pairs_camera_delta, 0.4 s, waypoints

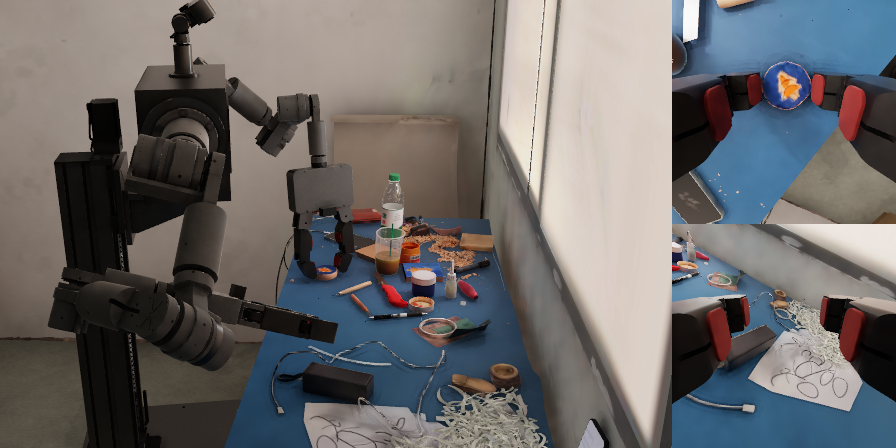R -33 200 1517, 93 24 28, 29 -1 -96, 106. L -26 127 2172, 6 98 20, -91 14 -40, 65. Camera 884, 0 -94 -34

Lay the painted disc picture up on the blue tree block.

L: position x=-3 y=+6 z=+1 rotation rx=-0.4 ry=+0.0 rz=-0.2 grip=-37
